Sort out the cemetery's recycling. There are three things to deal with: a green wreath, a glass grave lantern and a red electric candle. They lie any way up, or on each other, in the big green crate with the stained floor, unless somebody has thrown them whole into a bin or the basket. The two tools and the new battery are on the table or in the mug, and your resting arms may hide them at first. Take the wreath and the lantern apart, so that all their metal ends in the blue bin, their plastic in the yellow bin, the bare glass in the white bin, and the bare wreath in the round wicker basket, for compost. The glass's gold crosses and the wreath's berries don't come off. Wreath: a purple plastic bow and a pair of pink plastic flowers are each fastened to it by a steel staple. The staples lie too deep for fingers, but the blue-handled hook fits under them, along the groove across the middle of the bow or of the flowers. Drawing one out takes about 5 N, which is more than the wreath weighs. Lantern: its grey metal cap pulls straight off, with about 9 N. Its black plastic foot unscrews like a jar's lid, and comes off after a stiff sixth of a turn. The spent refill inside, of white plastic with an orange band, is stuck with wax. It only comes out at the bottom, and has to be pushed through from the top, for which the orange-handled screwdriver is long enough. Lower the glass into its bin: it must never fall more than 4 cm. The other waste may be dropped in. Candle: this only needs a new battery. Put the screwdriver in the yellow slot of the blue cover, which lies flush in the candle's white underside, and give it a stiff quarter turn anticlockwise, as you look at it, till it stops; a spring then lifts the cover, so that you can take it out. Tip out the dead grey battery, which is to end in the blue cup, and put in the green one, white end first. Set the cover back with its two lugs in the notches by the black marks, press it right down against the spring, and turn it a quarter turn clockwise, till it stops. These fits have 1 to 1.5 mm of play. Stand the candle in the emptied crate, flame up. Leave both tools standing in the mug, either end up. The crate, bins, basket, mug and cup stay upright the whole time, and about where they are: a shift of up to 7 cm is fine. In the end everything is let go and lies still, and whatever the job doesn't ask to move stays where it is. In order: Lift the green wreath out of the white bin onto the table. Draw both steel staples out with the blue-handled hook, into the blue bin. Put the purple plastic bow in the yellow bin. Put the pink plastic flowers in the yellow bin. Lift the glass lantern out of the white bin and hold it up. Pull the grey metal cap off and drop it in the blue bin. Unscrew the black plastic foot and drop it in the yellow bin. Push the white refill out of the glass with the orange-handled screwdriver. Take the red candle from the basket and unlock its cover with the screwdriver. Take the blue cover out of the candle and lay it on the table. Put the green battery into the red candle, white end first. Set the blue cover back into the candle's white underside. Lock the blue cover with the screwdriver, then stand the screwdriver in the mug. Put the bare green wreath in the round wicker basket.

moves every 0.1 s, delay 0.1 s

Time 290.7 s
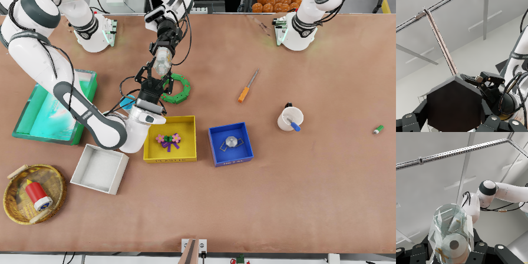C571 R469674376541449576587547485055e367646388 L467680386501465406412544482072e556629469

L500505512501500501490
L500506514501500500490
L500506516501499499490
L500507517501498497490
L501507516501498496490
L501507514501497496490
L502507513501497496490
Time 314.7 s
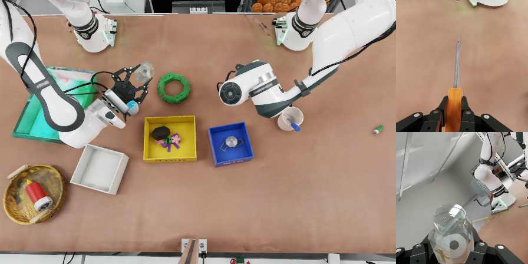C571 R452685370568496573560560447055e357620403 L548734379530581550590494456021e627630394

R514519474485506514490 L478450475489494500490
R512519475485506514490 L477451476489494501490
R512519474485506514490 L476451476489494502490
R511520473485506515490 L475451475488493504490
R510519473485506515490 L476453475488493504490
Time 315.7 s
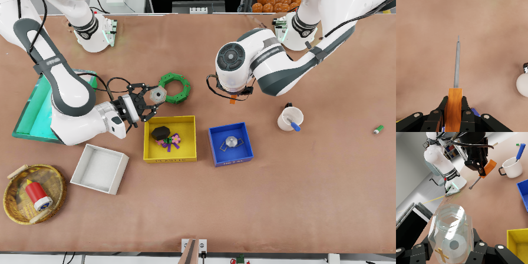C571 R465696352575536555532553422055e365614408 L533708360517596524596489473021e622616405

R509517471485506514490 L481454473486494507490e494479523
R509516470485506514490 L482453471485495507490e495479524
R509516469484506514490 L482453471485495508490
R508515469485506514490 L483454474486495507490
R509515468485506514490 L482453474485495508490
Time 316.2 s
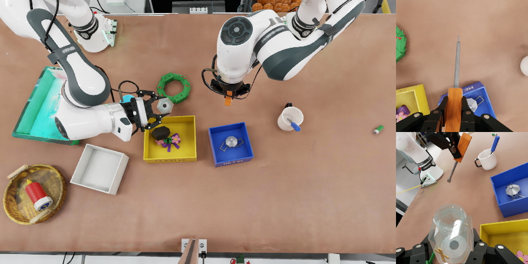C571 R470701343572555543518545412055e370613410 L526695350507600507598495481021e621610411

R509515467484506514490 L481452472485495509490
R508513468485506513490 L483454473485495509490
R509513467484507513490 L484454472485495509490
R510513465484507514490 L484453472484495510490
R508513467485506513490 L485456474485495509490
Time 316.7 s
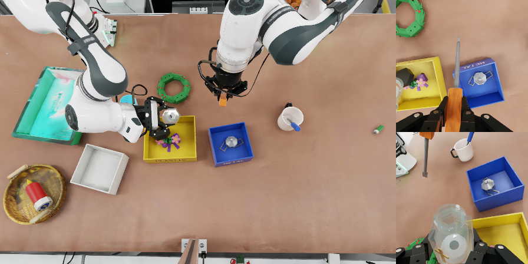C571 R476707334566570527504533406055e375613411 L518682341494599490599505487021e622606416

R505508475489504510490 L485456474484495510490
R501505481492502506490 L484456474484495510490
R497503484494501503490 L486460477485496509490
R495502485495500503490 L487460477485496510490e496487522
R495502486496500502490 L486458475484495512490e496488522
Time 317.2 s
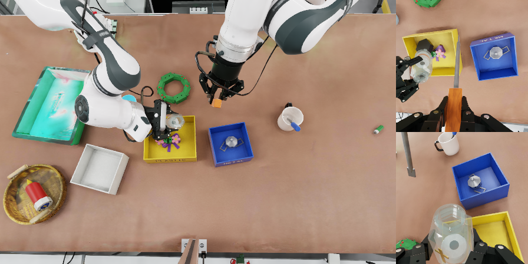C571 R478709330561577519498525403055e379613412 L510669331481594472598517490021e622604420

R496502488496500502490 L489462477486495510490
R497502489496500502490 L490461476486495511490
R497502489496500502490 L489461476486495511490
R497502489496500502490 L490462476486495511490
R497502489496500502490 L489470478487495510490
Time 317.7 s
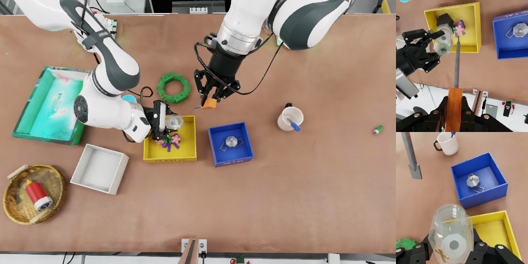C571 R478709330561577518498525403055e379613412 L504658324467584457594532489021e622602423

R497502489496500502490 L489476481488495509490
R498502490497500502490 L492482486491496506490
R499502493 L493489491494497503490
R501502496 L496493495496497501490
R502502498 L496495496497497501490
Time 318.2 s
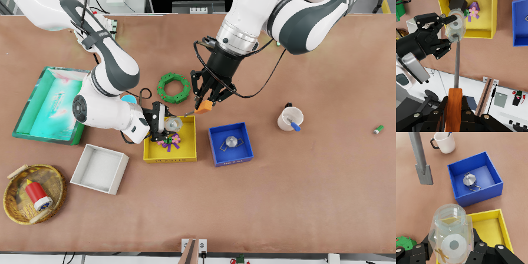C571 R477708328560579516497522403055e379613412 L500655319460576449591539488021e621602423

R502502498 L497495497497497501490
R502502498 L497495496497497500490
R501502497 L497496496497497500490
R501503497 L497495496497497500490
R501503497 L498492496497498501490
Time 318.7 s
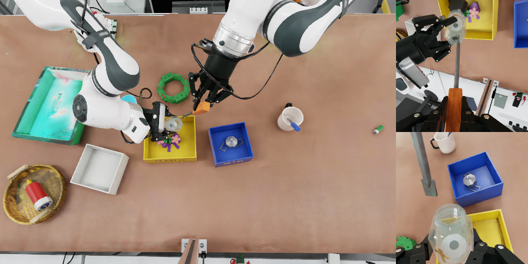C571 R477708328560579516497522403055e379613412 L498658320461576448591539488021e620602423

R502503498 L499490495497498501490
R502502498 L500488494497498501490
R502502498 L501487494498498501490
R502502498 L501487494498498500490
R501503498 L501487494498498500490
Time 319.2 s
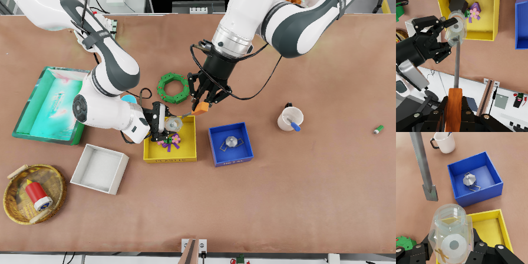C571 R477708328560579516497522403055e379613412 L497659320460576448591540488021e620602423

R501503498 L501487494498498500490
R501502498 L501487494498498500490
R501502498 L501487494498498500490
R501502498 L501487494498498500490
R501502498 L500488495498498500490
R501502498 L500491497
R502502498 L500496499
R502502498
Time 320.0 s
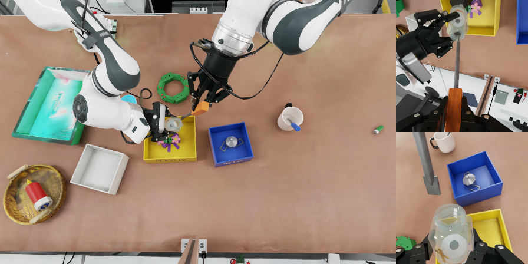C571 R477709327559579516497522402055e379614412 L497656319461574446591540488021e619602424

R501501499
hold
hold
hold
hold
hold
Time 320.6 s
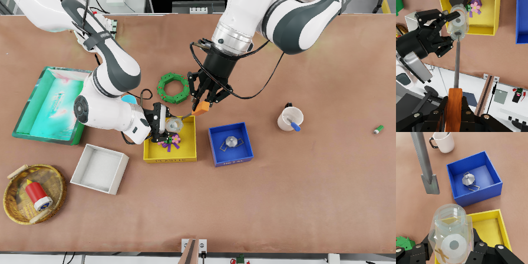C571 R477709327559579516497522402055e379614412 L498656319461574445591539489021e619601424

hold
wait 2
L498502499
L496504497
L495506496
L493507495
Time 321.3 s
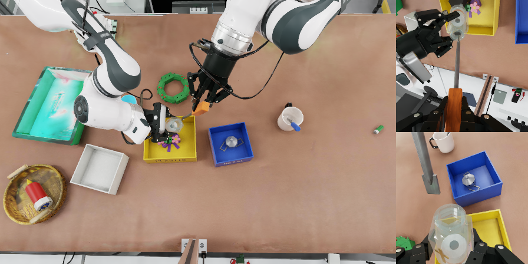C571 R477709327559579516497522402055e379614412 L498656318462575445592539489021e619601424

L492507494
L491508493
L490509492
L489510491
L490509492
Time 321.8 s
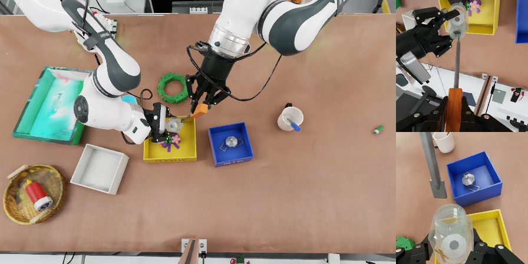C571 R477709327559579516497522402055e379614412 L497658317463575445592538490021e617602423

L492507494
L493506495
L495505496
L495504497
L495504497
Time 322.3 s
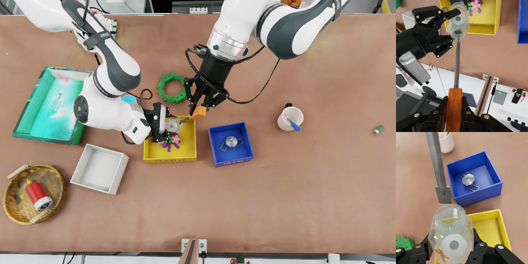C571 R477709327559579516497522402055e379614412 L496659316463575445592539490021e617603421

L495504497
L495504497
L495504498
L496503499
L497502500
L498500500
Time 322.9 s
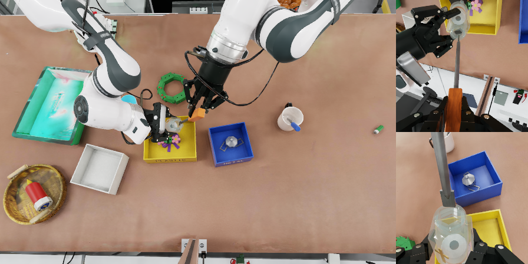C571 R477709327559579516497522402055e379614412 L495660315462575446592539489021e617604420

L498499501
L498498501
L498498502
L498498502
L499499502
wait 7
L499503501
L498507501
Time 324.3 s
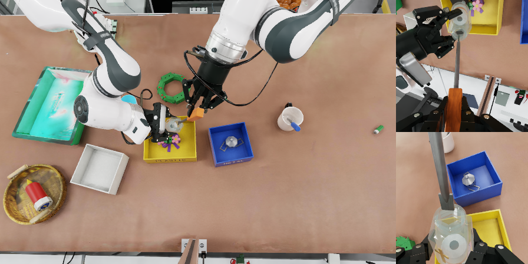C571 R477709327559579516497522402055e379614412 L494660316461575446591539489021e617605419

L497511502
L495514503
L494515504
L495515504
L496515503
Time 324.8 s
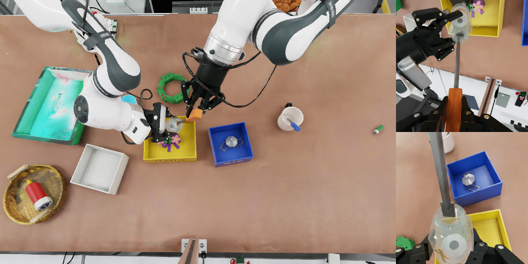C571 R477709327559579516497522402055e379614412 L493662316461575446591539489021e617606418

L496515503
L496515503
L496514503
L496514504
L496514504
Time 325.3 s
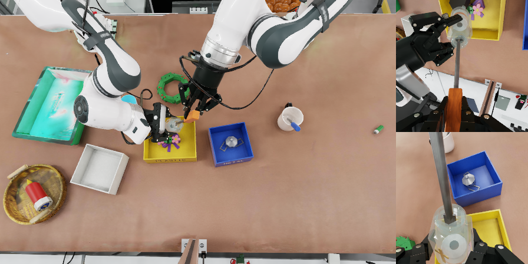C571 R477709327559579516497522402055e379614412 L491667317462575446592539489021e615607416

L496515504
L496514504
L496514504
L496514504
L496515504
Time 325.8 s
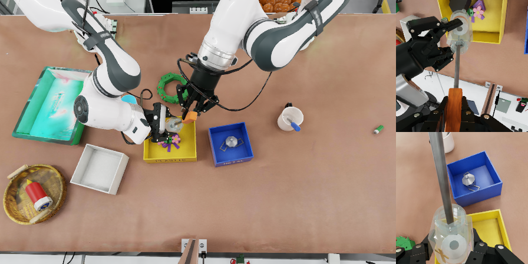C571 R477709327559579516497522402055e379614412 L489671318462575446592539489021e614608415

L497514504
L496514504
L496514504
L496514504
L497513504
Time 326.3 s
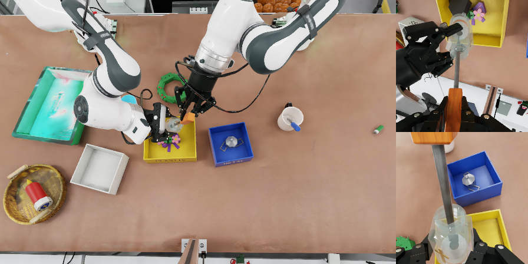C571 R477709327559579516497522402055e379614412 L487675319462575446592539489021e613609414

L497513504
L497514504
L497514504
L497513504
L496515505
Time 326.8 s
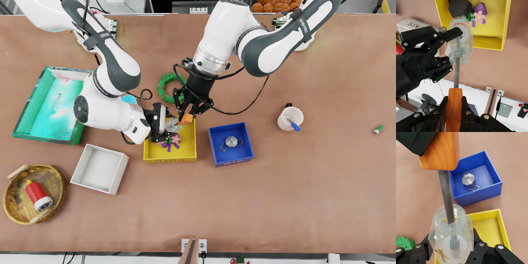C571 R477709327559579516497522402055e379614411 L486678319462575446592539489021e611610413

L496516506
L495518507
L495517507
L494517507
L494517508
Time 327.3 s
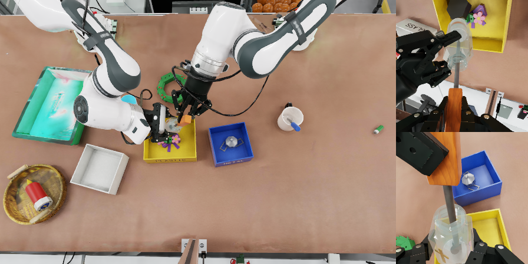C571 R477709327559579516497522402055e379614411 L485682320462575445592538489021e610611412

L494518507
L494516507
L495515507
L495514507
L495513506
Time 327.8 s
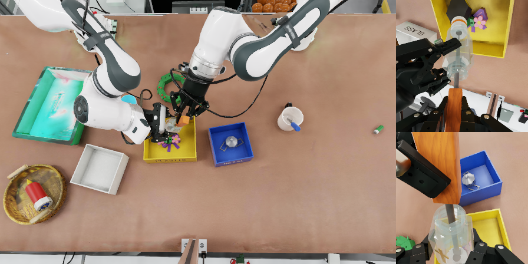C571 R477709327559579516497522402055e379614411 L483687321462575446592538489021e609612411

L497512504
L498510503
L499506502e494497505
L500503501e495496506
hold
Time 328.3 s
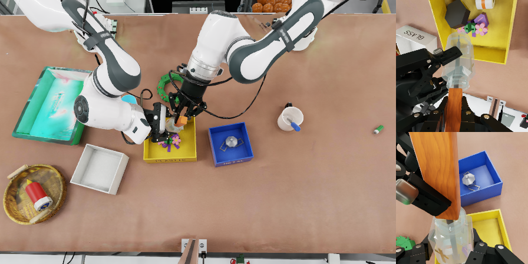C571 R477709327559579516497522402055e379614412 L481691323462575446592539489021e607614410

L502498500
L502496500
L502496500
L503496500
L503496501
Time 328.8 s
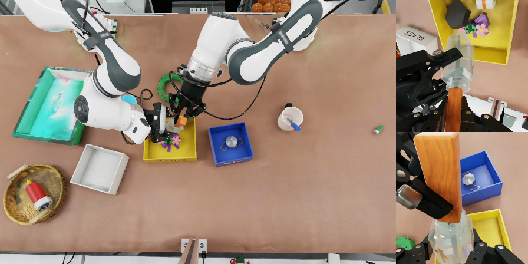C571 R477709327559579516497522402055e379614412 L481691323461575446591539488021e607614410

L503496501
L503496501
L503496501
L503496501
L503496501
L503497502
L503497502
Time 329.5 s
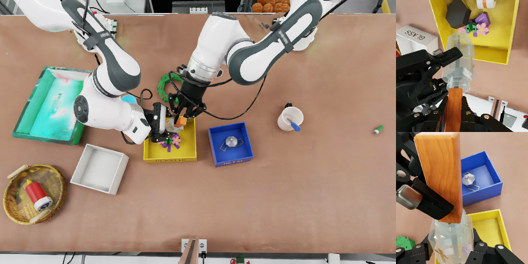C571 R477709327559579516497522402055e379614412 L481691322461574446591540488021e606614410

L503499502
L503501502
L503502502
L503503502
L503503502
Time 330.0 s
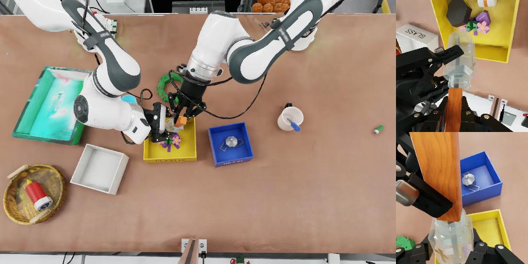C571 R477709327559579516497522402055e379614412 L481690322461574445591540489021e606613411

L503503503
L502502503
L502501502
L502499501
L502499501
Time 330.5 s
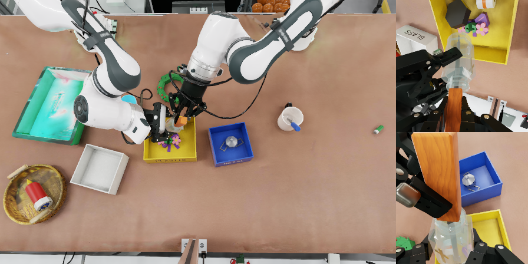C571 R477709327559579516497522402055e379614412 L481691323461575446591539489021e606613411

L502499501
L506490499
L510482497
L513474495
L516469494
L517469495
L517470496
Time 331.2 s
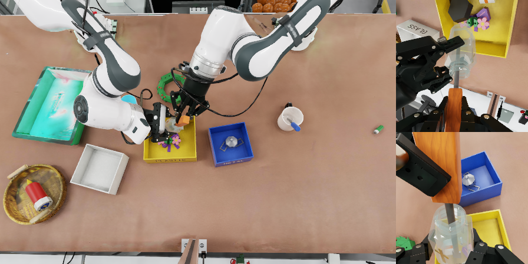C571 R477709327559579516497522402055e379614412 L484683320461574445591541491021e608610413

L517472497
L517473497
L513482499
L509490500
L506497502
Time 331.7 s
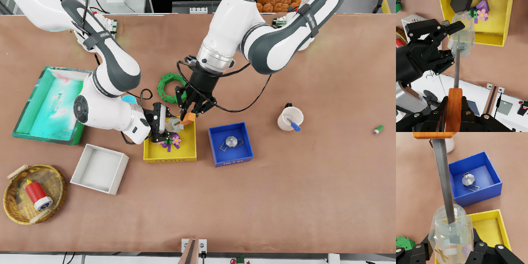C571 R477709327559579516497522402055e379614412 L488673318460574445590541490021e612607417

L504500503
L503500502
L504499501
L504499500
L504499500
L503499500
L503499501
L503499501
L503499501
L503499500
L503498500
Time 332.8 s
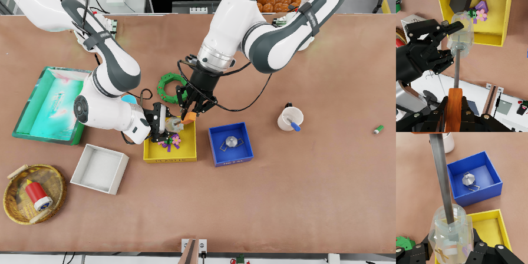C571 R477709327559579516497522402055e379614412 L489673319461574445591541490021e612607417

L503498500
L502499500
L502499500
L502499500
L502499500
L502499500
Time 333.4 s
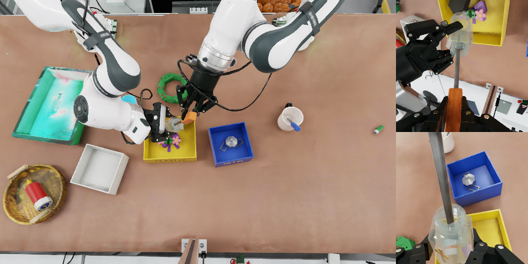C571 R477709327559579516497522402055e379614412 L489673319461574445591540489021e612607417

hold
hold
hold
hold
hold
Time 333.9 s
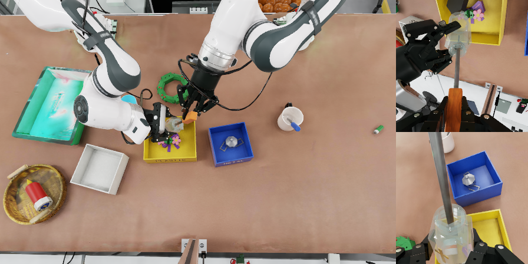C571 R477709327559579516497522402055e379614412 L490672319462575446591539489021e613606417

hold
L498500499
L498498498
L498496498
L499495497
L500493496
L500492496
L501491495
L501491495
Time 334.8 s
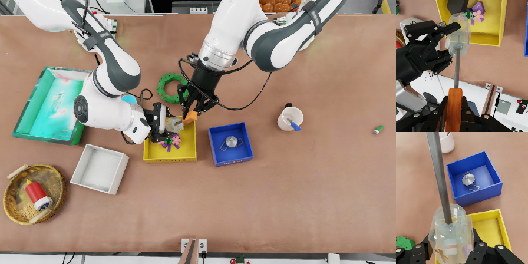C571 R477709327559579516497522402055e379614412 L490672319461575446591539489021e613606417

L501490495
L501489495
L501489495
L502488495
L501489495
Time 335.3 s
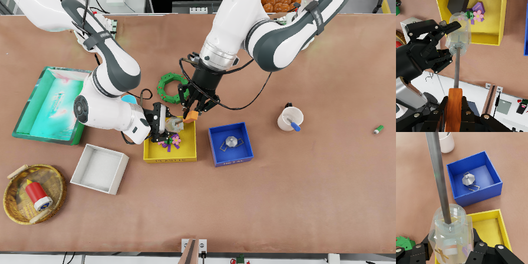C571 R477709327559579516497522402055e379614412 L490671319461575447591539488021e614606417

L501490495
L501491495
L500492496
L500492496
L500492496
L500492495
L501492495
L500493496
L500494497
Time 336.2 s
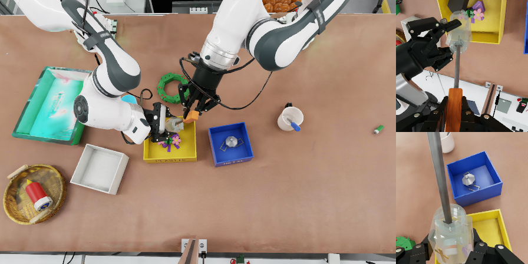C571 R477709327559579516497522402055e379614412 L491670318461575447591539489021e614606417

L500495497
L500495497
L500495497
L500495497
L500496498
L499497499
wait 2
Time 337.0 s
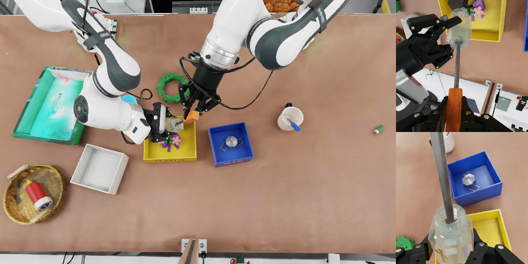C571 R477709327559579516497522402055e379614412 L491668317461575446591539489021e614606418

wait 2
L503491498
L507482496
L513469492
L518461490
L518465491
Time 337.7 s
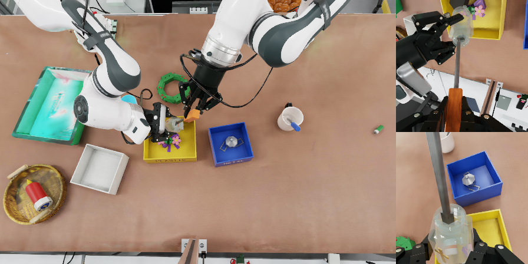C571 R477709327559579516497522402055e379614412 L492663317461575447591540489021e615605419

L519464490
L519464491
L517470492
L512480493
L508491495
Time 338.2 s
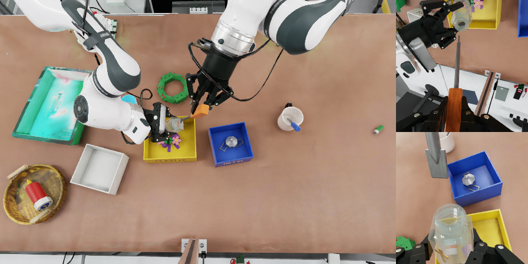C571 R477709327559579516497522402055e379614412 L498649314461575446591539489021e617603422

R487502494499499498490 L504498497
R473504488499499497490 L503500498
R463506485499499496490 L503500498
R456507483500499495490 L503500498
R455507483499499494490 L503500498
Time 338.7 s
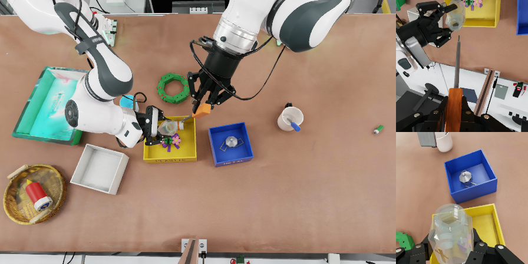C571 R470710324561578516498521402055e376614411 L498648313461575446591539489021e618602422

R459507485499498494490 L503500498
R460507485498498494490 L503500498
R460507486498499493490 L502501499
R462507486498499493490
R460507486498499493490 L499502501
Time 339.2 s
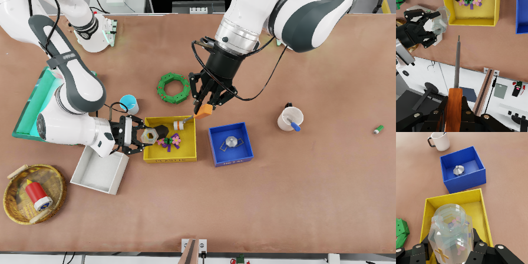C571 R453712316567573515500520402055e369615408 L499647312462575446591539489021e618602422

R460507485497499493490 L499502501
R461507485497499493490 L499502501
R460507484497500493490 L499502501
R460508484496500492490 L499502501
R461507483496500492490 L499502501
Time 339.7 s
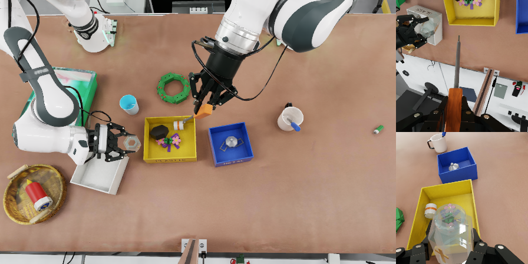C571 R437715310573567512502516401055e362616406 L499647313461575446591539489021e618602422

R461507483496500492490 L499502501
R460507482495500492490 L499502501
R462506480495500492490 L499502500
R462505479494500492490 L500502500
R461506478494500491490 L500502500
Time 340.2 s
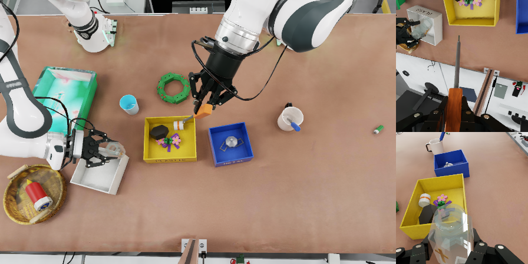C571 R421718305579561507501510401055e354619404 L499647313461575446591539489021e618602422

R463506478494501492490 L500502500
R465512479494501492490
R466517480494501492490
R478527485495500494490
R488535489497500496490
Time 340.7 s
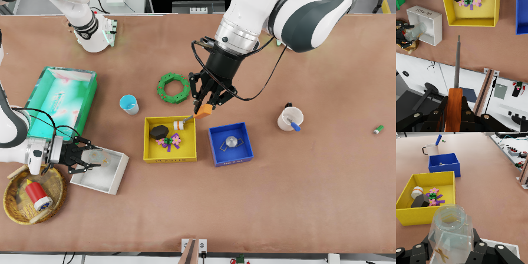C571 R406721298584554501500502400055e346624401 L499648313462575446591539489021e618602422

R498540493499499497490
R503539494
R504531493
R503527492
R503523492
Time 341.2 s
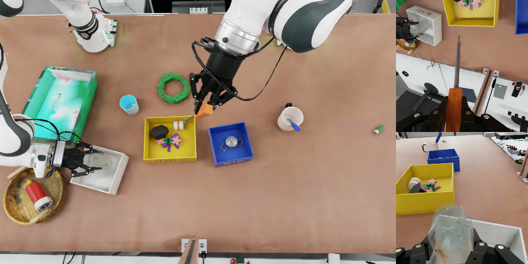C571 R403734298586550501501502400055e343632397 L499648313462575446591539489021e618602422

R503520493
R503516494
R503515494
R503515495
R502516495
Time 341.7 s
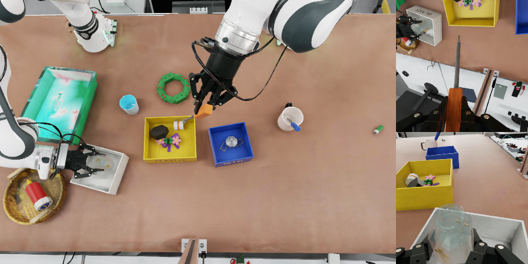C571 R403739297587550501500501400055e342635395 L499648313462575446591539489021e618602422

R502514495
R502514495
R502515495
R502513495
R502512495
